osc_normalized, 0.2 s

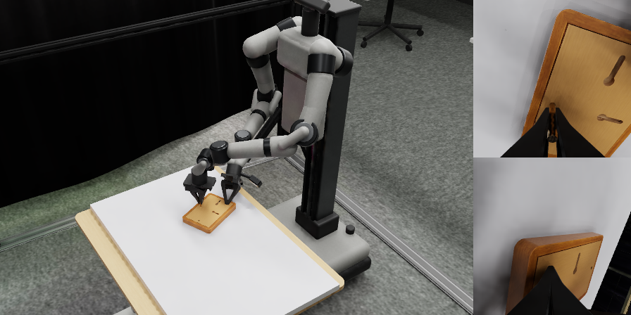R 379 66 31, 58 49 -65, 51 41 76, 0. L 466 24 46, 0 0 -100, -64 77 0, 6. Camera 1241 1370 1292, -47 -68 -56, -82 57 0

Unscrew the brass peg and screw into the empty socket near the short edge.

[-0.017, -0.007, -0.041, 0.000, 0.000, 0.000, 1.00, 0.000, 0.000, 0.000, 0.000, 0.000, 0.000, 1.00]
